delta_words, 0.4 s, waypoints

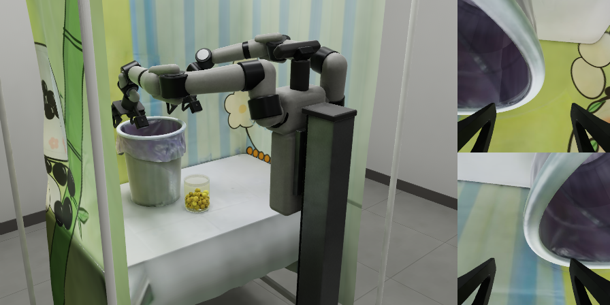R -209 528 1941, -34 87 36, -73 0 -69, 68. L -387 533 1773, -35 85 39, -74 0 -67, 69. Camera 870, 0 34 94, 100 0 0

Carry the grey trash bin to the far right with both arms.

R left 4 down 40 away 5 tipaway 0 close 13 L left 7 down 40 away 2 tipaway 0 close 14
